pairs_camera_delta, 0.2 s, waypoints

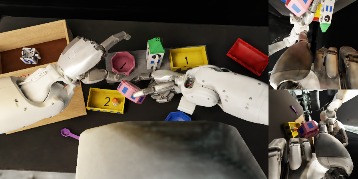R 3 13 687, -87 48 -4, 18 25 -95, 82, tips -66 -43 202, -67 -142 202, -28 -75 100, -8 -78 93, 10 -86 82. L -34 -88 595, 76 -12 64, 11 -95 -30, 89, tips -60 47 197, -60 152 197, -26 77 97, -6 79 93, 13 86 84. Camera 783, 0 -30 -96

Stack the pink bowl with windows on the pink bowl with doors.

R: position x=-4 y=-15 z=-11 rotation rx=-14.0 ry=-4.7 rz=+6.8 grip=-43 | L: position x=-23 y=+17 z=+6 rotation rx=+7.1 ry=+1.9 rz=+2.6 grip=+3 thumb thumb_x=+0 thumb_y=+0 thumb_z=+0 index index_x=+0 index_y=+0 index_z=+0
